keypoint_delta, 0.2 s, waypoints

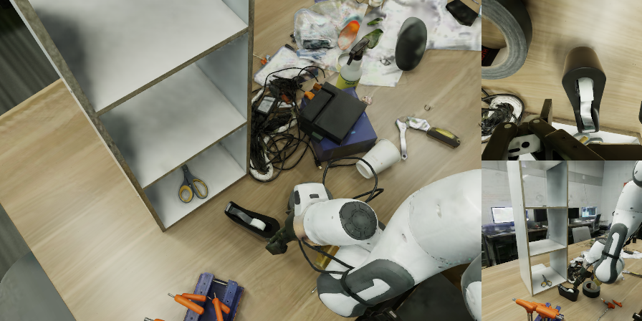R 89 984 300, -32 92 24, -60 0 -80, 88. Camera 1115, -1 89 45, 100 1 0

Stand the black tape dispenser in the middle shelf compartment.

R484518520463488512486490486
